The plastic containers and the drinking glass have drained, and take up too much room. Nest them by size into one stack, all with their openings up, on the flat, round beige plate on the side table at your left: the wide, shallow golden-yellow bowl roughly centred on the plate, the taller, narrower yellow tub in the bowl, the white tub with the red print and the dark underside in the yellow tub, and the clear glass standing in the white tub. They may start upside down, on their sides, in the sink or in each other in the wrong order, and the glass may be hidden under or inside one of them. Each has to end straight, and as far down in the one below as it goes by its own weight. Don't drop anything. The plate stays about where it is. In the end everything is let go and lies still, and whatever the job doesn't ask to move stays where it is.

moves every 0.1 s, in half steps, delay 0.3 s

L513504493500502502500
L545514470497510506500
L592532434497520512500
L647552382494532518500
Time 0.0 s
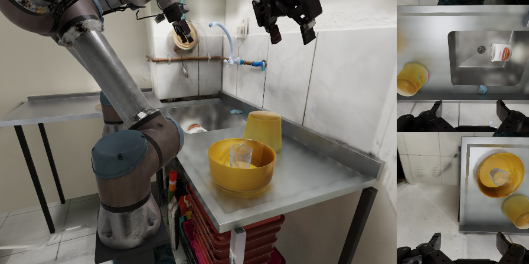C523 R550503380547586518462501593088 L487505541546587517464501593088

L694582324494544526500
L662570346494536522500
L681598295496544528500
L630576341496532520500
L646608282498542526500
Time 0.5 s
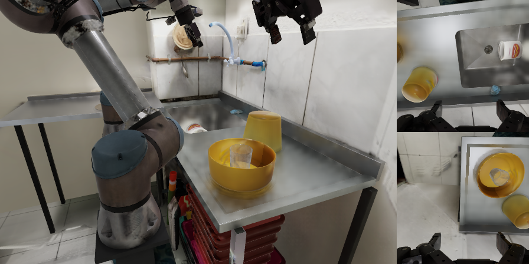C523 R550503380547586518462501593088 L505512527540591509478500598088

L607586329498532520500
L619624262500542526500
L587598313500532520500
L591640247502542526500
L564610303502532520500
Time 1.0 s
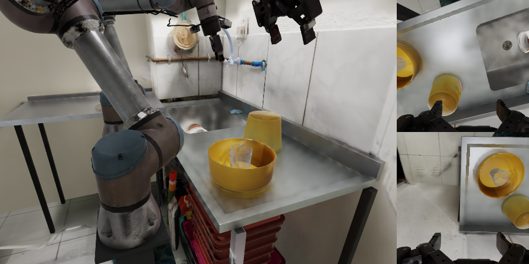C523 R550503380547586518462501593088 L526526499529596501497500600088

L557648244504540526500
L535616302502530520500
L521650257504538524500
L510616314504528518500
L495642283506532521500
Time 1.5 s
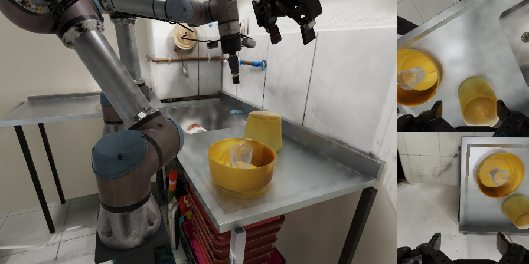C523 R550503380547586518462501593088 L537545466516599497517500599088

L480654275508534521500
L480626320507528517500
L471622331507526515500
L473594371505520512500
L478566410503514508500
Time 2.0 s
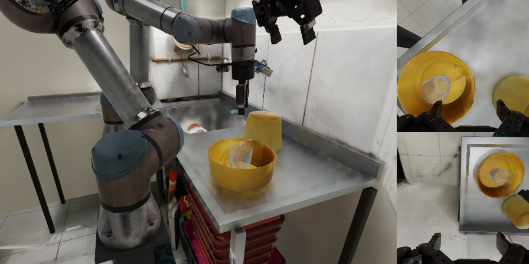C523 R550503380547586518462501593088 L537566434505600499533500594088

L487540445502508504500
L493522469
L497510484
L499504492
L501502494
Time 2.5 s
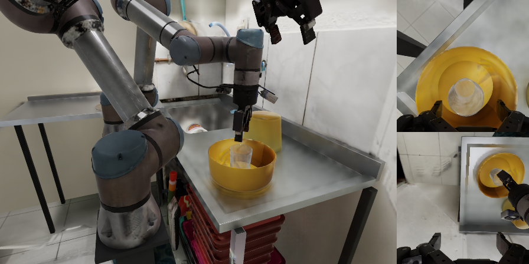C523 R550503380547586518462501593088 L534577419500600501541500591088

hold
hold
hold
hold
hold
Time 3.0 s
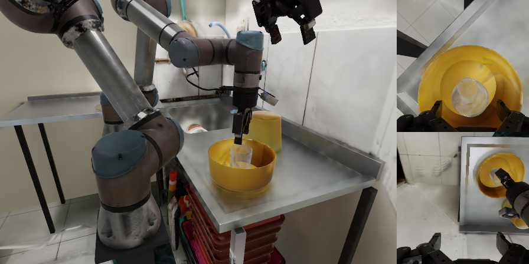C523 R550503380547586518462501593088 L534578418500600500541500591088

hold
L500506504
L497512508
L497524510
L495536512
L495536510
L497542508
L497544506
L498542504
L498540504
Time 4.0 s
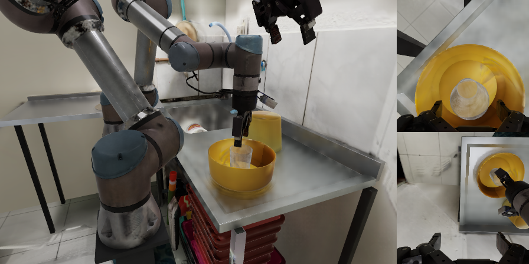C523 R550503380547586518462501593088 L534581419501600500541500591088

L498538504
L498530504
L498524504
L498516504500500502460
L498512502500500502460
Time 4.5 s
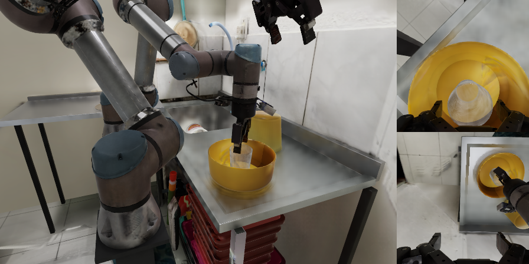C523 R550503380547586518462501593088 L534587419501600500541500591088

L498508502500500502460
L498506502
L498504502500500500460
L498500504500500500460
L498500504500500500460
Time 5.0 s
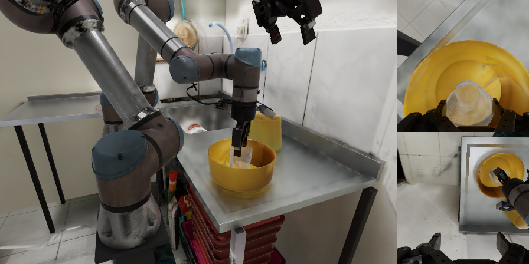C523 R550503380547586518462501593088 L534588419500600500541500591075

hold
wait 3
L498488502
L500476500
L500468500
L502458498
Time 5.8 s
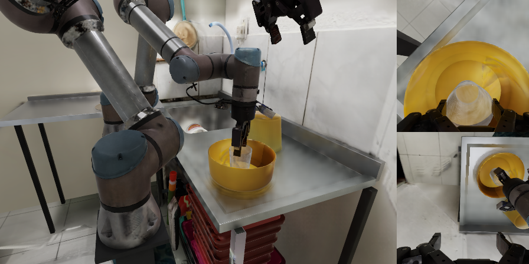C523 R550503380547586518462501593088 L534588419500600500540500591075

L502452498
L502450498
L502448496
L502448496
L502448496
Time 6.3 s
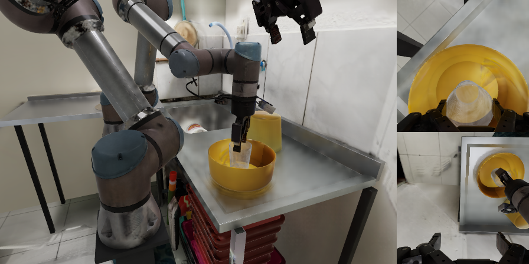C523 R550503380547586518462501593088 L533583420500600500541500591075

L502454496
L502454496
L502454498
L502452498
L502450498
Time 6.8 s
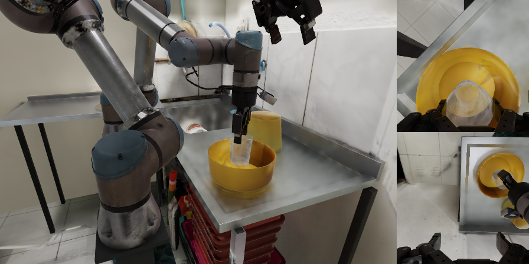C523 R550503380547586518462501593088 L533576420500600500541500591075

L502448498
L502446496
L502454496
L502454496
L502454496
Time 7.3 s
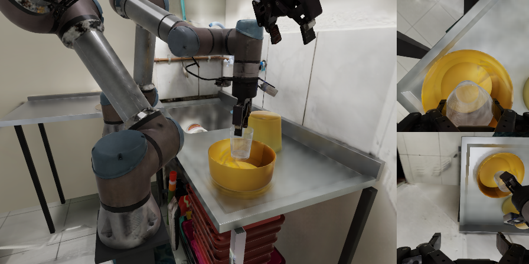C523 R550503380547586518462501593088 L533569420500600500541500591075

L500454498
L500464498
L500474498
L502484496
L502490496
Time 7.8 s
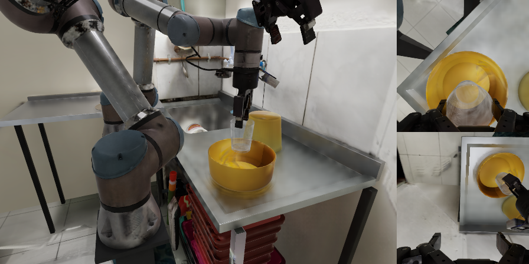C523 R550503380547586518462501593088 L533563420500600500541500591075

L502494496
hold
hold
hold
hold
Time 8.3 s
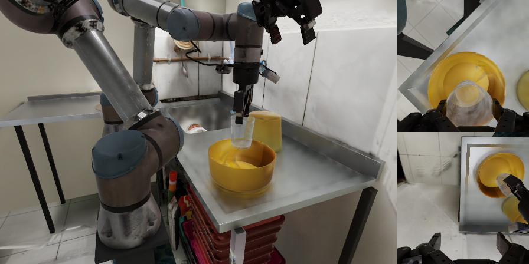C523 R550503380547586518462501593088 L534561419500600500541500591075

hold
hold
hold
hold
hold
L498504502
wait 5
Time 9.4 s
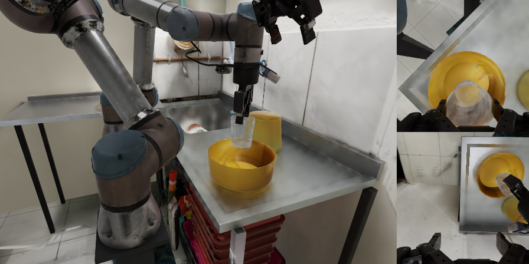C523 R550503380547586518462501593088 L534561419500600500541500591075

L497498514
L485496551500496500490
L464496607500492500490
L437498669500486500490
L404506724500480500490
L417508687500482500490
L391520713500480500490
L366536727500478500490
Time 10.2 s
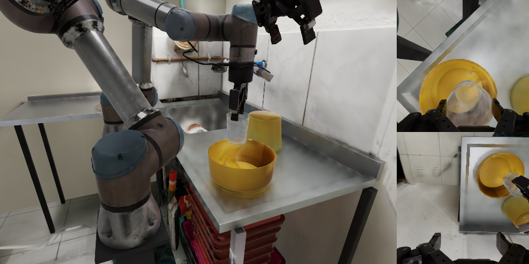C523 R550503380547586518462501593088 L529561433500600500537500593075

L388532683500482500490
L364546695500480500490
L353560692500480500490
L341570689500478500490
L375560644500484500490
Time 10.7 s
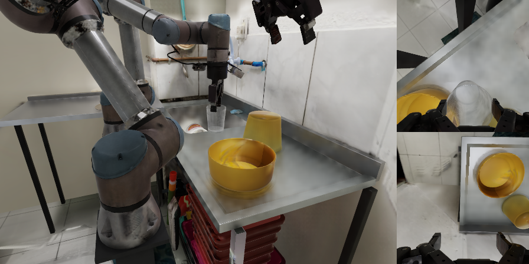C523 R550503380547586518462501593088 L512565465500600500527500596075

L387558621500486500490
L414546587500490500490
L441532557500492500490
L463520535
L480510518
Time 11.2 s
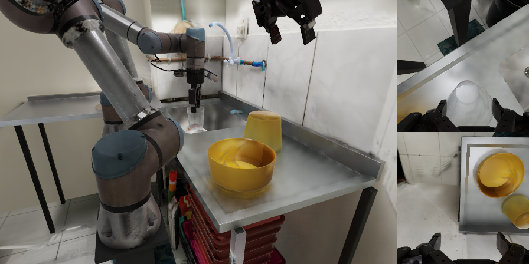C523 R550503380547586518462501593088 L492574488499600500518500598075

L491504509
L496502504
L500500502
hold
hold
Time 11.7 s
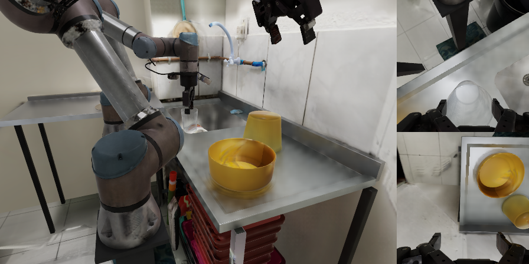C523 R550503380547586518462501593088 L487576492499600500516500599075

L502510498
L502522498
L502532498
L500540500
L500544500
L500548500
L500550500
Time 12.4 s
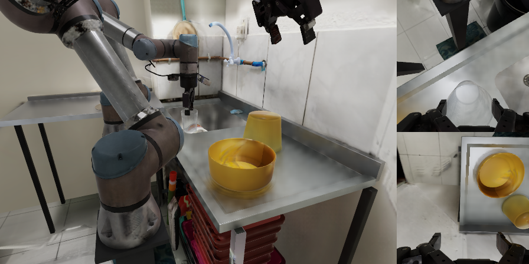C523 R550503380547586518462501593088 L487579492500600500515500599075

L500548500
L500538500
L498534500
L498532500
L498528500
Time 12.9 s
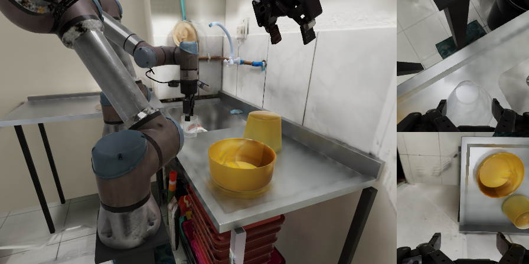C523 R550503380547586518462501593088 L487586492500600500515500599075

L500524500
L500518498
L500512498
L500510500
L496508500
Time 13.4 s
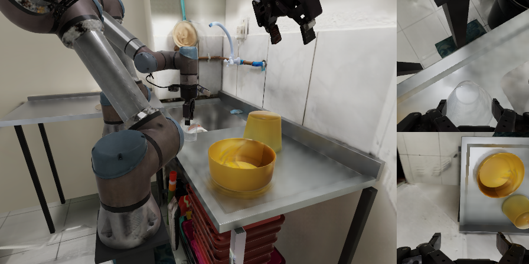C523 R550503380547586518462501593088 L487590493500600500515500599075

L496508500500502500514
L500500500500500500513
L500500500500500500513
L500500500500500500513
L500500500500500500512
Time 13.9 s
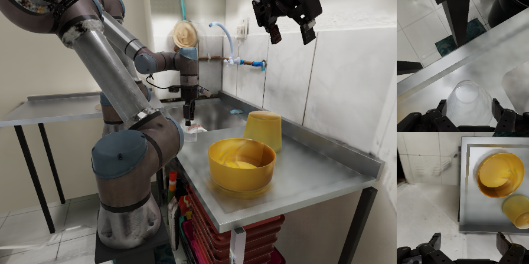C523 R550503380547586518462501593088 L488590492501600500515500599075

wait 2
L500488500
L500476500
L500466500
L502458498
L502454498
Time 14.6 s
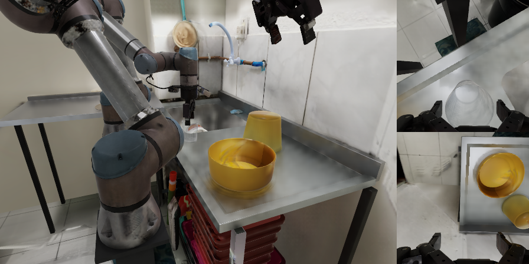C523 R550503380547586518462501593088 L488590492500600500515500599088

L502452498
L500464500
L500474500
L500484500
L500492500
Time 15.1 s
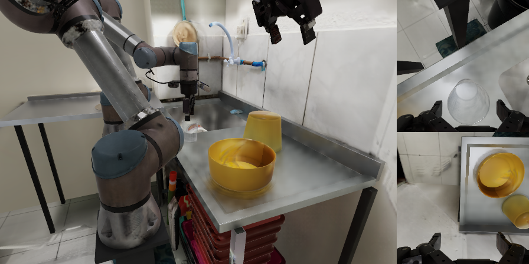C523 R550503380547586518462501593088 L488583492501600500515500599088

L502496498
L502496498
L502498498
hold
hold
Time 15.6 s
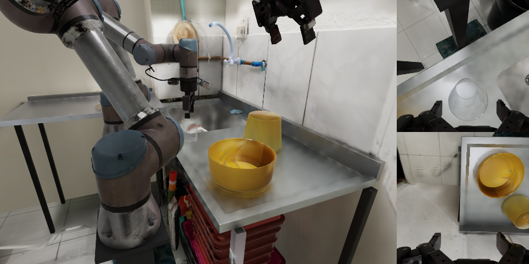C523 R550503380547586518462501593088 L488582492501600500515500599088

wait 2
L511498489500498500500
L546490460498492500500
L596480416494484499500
L648476366490476499500
L691482320486470499500
L658490347490474499500
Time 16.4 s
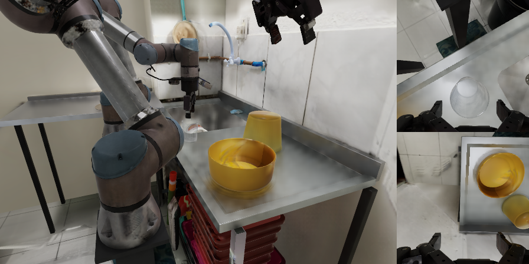C523 R550503380547586518462501593088 L491581490500600500514500599088

L668504326488472501500
L663520318488472501500
L657530317488472503500
L628530345490478501500
L588524389494484501500
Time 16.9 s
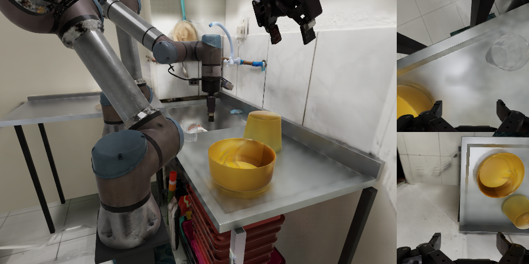C523 R550503380547586518462501593088 L516579466501600494500506600088

L552516432496490502500
L527510464
L514506483
L507502493
L504500496
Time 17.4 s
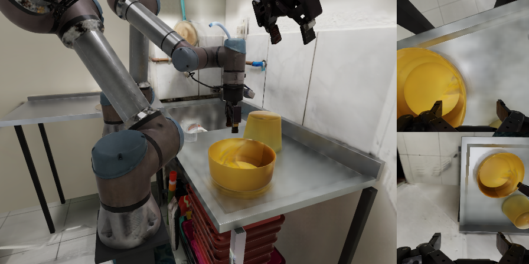C523 R550503380547586518462501593088 L531582447501600490490510599088

L502500498
hold
hold
hold
hold
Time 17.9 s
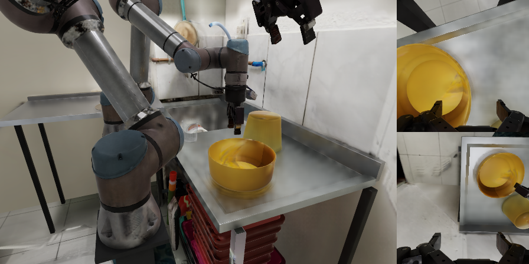C523 R550503380547586518462501593088 L532583446501599490489510599088

L498506502500500500460
L498514502500500500460
L498526502500500500460
L498536500
L498538500500500500469
L498540500500500500484
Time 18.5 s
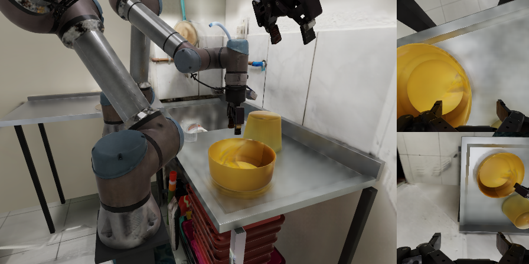C523 R550503380547586518462501593088 L532583446501599489489511599075

L498542498
L498540498
L498538498
L498536498
L498530500
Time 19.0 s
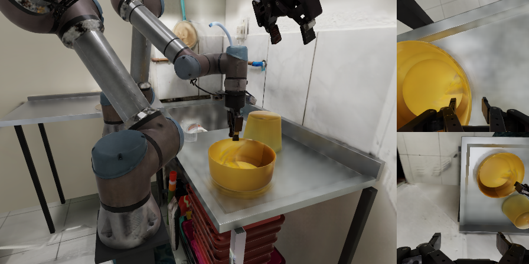C523 R550503380547586518462501593088 L532589446501599489489511599044

L498524500
L498516500502500500460
L498510500502500500460
L498506500502500500460
L498504502
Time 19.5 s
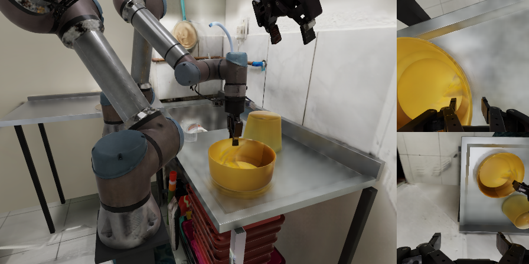C523 R550503380547586518462501593088 L532593446501599489489511599044

L498504502500500500468
L498502502500500500484
L498502502500500500495
L498502502500500502495
L498502502500500502495
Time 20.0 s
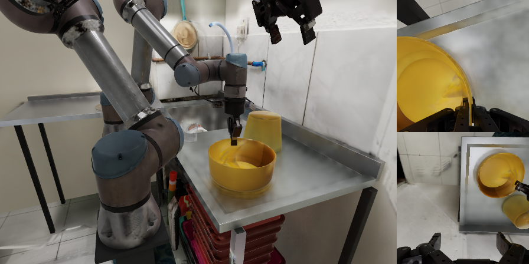C523 R550503380547586518462501593088 L532594446501599490489510599005

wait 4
L500488500
L500476498
L500464498
L502452498
L502446498
L502446498
L502458498
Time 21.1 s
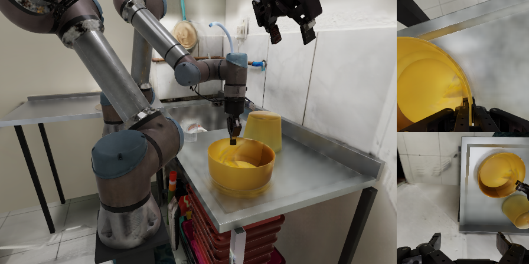C523 R550503380547586518462501593088 L531592446500600490489510599005

L502468496
L504480496
L504486496
L504490496
L502492498
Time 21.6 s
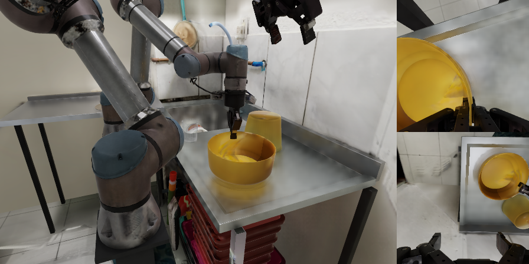C523 R550503380547586518462501593088 L531587446500600490489510599005

L502492498
L502494498
hold
hold
hold
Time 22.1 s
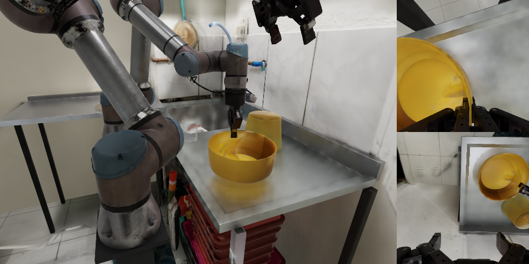C523 R550503380547586518462501593088 L532585446501599490489510599005

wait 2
L497496514
L488476549500496500495
L471446602500490500495
L445414666500482500495
L412388723502474500495
L421406690502478500495
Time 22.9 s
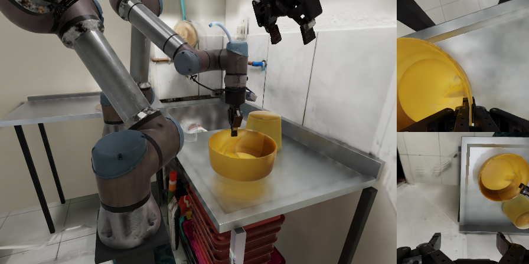C523 R550503380547586518462501593088 L531583449501599489489511599005

L387398717502474502495
L349398736502470502495
L369420691500476502495
L327420708500472502495
L364446649500478500495
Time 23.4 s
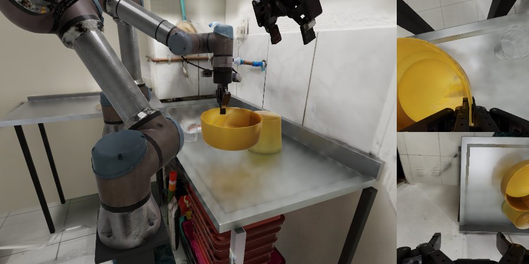C523 R550503380547586518462501593088 L519568478502599490477510597005

L325448661500474500495
L291454662500470502495
L324466629500476502495
L298474623500472502495
L292486606500472502495
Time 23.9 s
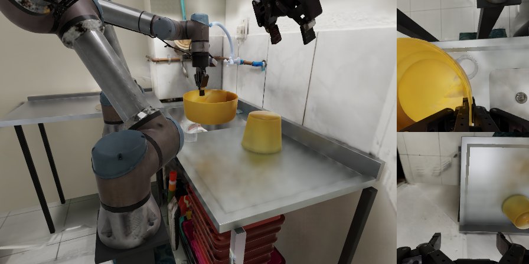C523 R550503380547586518462501593088 L496557506503599490464510593005

L289494592500472502495
L307502573500474502495
L347508551500480502495
L397508529500486500495
L438508515500492500495
